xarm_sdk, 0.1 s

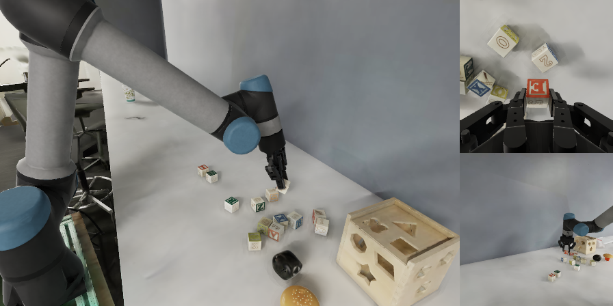R 601 -149 84, 18 -26 -95, 87 50 3, 28. Camera 94 -568 495, 54 71 -45, 80 -61 0
arm.set_servo_cartesian([601.4, -148.6, 84.0, 178.1, 18.3, 119.5])
arm.set_gripper_position(280)

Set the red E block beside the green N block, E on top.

arm.set_servo_cartesian([598.5, -142.8, 106.4, 176.3, 7.9, 117.9])
arm.set_gripper_position(0)
